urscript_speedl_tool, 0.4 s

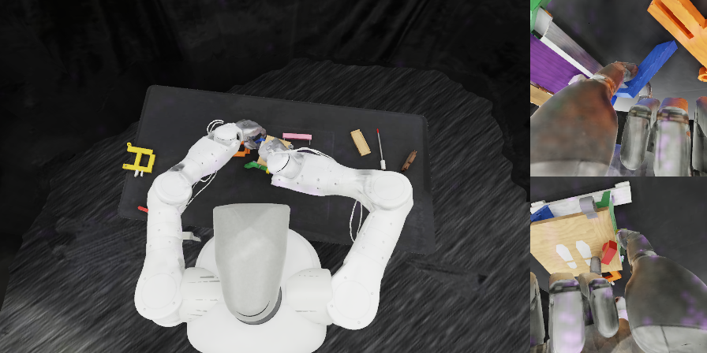R 17 1159 412, 17 98 5, 29 0 -96, 38, tips -48 -72 200, -45 -119 200, -24 -78 98, -3 -82 92, 18 -87 80. L -26 1248 534, 33 94 -7, 25 -2 97, 9, tips -40 84 192, -41 101 193, -25 75 101, -5 78 96, 15 80 86. Camera 1288, -1 96 30, 100 1 0

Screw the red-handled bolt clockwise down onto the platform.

speedl(in_tool([0.003, 0.003, -0.002, 0.00, 0.00, 0.00]), a=5) # right
rq_move(123) # right
set_thumb([-0.005, 0.010, 0.002]) # right
set_index([-0.005, -0.013, 0.002]) # right
set_middle([0.000, 0.000, 0.000]) # right
set_ring([0.000, 0.000, 0.000]) # right
set_little([0.000, 0.000, 0.000]) # right
speedl(in_tool([0.000, 0.000, 0.000, 0.00, 0.00, 0.00]), a=5) # left
rq_move(255) # left
set_thumb([0.000, 0.000, 0.000]) # left
set_index([0.000, 0.000, 0.000]) # left
set_middle([0.000, 0.000, 0.000]) # left
set_ring([0.000, 0.000, 0.000]) # left
set_little([0.000, 0.000, 0.000]) # left
